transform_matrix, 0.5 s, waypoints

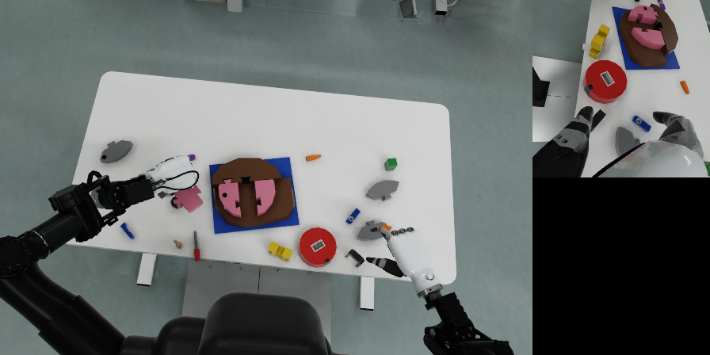R 297 -282 177, 26 64 -72, 94 0 34, 60, tips 19 115 191, 21 191 203, -4 127 155, -24 136 149, -45 144 144. L 425 224 123, 0 0 -100, 70 -72 0, 46, tips 7 99 201, 6 178 215, 23 124 157, 41 135 149, 59 146 140. Camera 66 -23 1223, 34 1 -94, 9 -100 2
right matrix: -0.215 0.941 0.262 0.297 0.770 -0.002 0.639 -0.282 0.601 0.339 -0.724 0.177; gripper: 0.060; thumb: 0.019 0.115 0.191; index: 0.021 0.191 0.203; middle: -0.004 0.127 0.155; ring: -0.024 0.136 0.149; little: -0.045 0.144 0.144
left matrix: 0.718 0.696 -0.003 0.425 0.696 -0.718 0.004 0.224 0.000 -0.005 -1.000 0.123; gripper: 0.046; thumb: 0.007 0.099 0.201; index: 0.006 0.178 0.215; middle: 0.023 0.124 0.157; ring: 0.041 0.135 0.149; little: 0.059 0.146 0.140

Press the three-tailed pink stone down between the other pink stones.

right gripper: 0.064; thumb: 0.019 0.116 0.191; index: 0.021 0.190 0.203
left matrix: 0.977 0.211 0.003 0.448 0.211 -0.977 0.001 0.048 0.003 0.000 -1.000 0.126; gripper: 0.000
